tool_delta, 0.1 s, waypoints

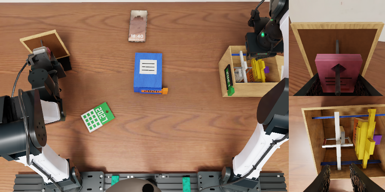R 352 697 384, 0 100 2, 100 0 1, 25. L -346 753 416, -29 21 93, 96 0 30, 39. Camera 883, 0 94 34, 100 0 0

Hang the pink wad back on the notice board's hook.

R501500500500500501499 L500499508500500500461
